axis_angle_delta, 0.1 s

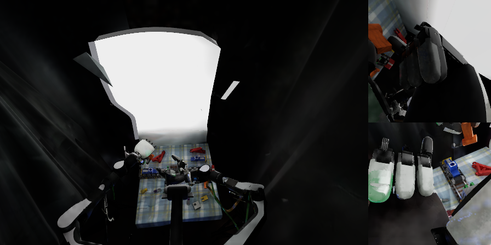R 450 74 240, 84 53 -6, 52 -78 35, 91, tips 48 137 67, 57 19 76, 27 85 -6, 44 78 -15, 57 75 -29. L 537 181 186, 4 -43 -90, 78 -55 30, 19, tips 38 -94 71, 42 -53 76, 19 -77 4, 34 -75 -9, 48 -74 -22. Camera -47 -45 1183, 64 0 -77, -3 -100 -3

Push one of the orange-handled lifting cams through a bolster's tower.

right gripper: 9.5; thumb: 0.0 0.0 0.0; index: 0.0 0.0 0.0
left position: 1.7 -0.9 -1.0; rotation: -0.10 0.34 0.94 9.5; gripper: 0.1; thumb: 0.0 0.0 0.0; index: 0.0 0.0 0.0
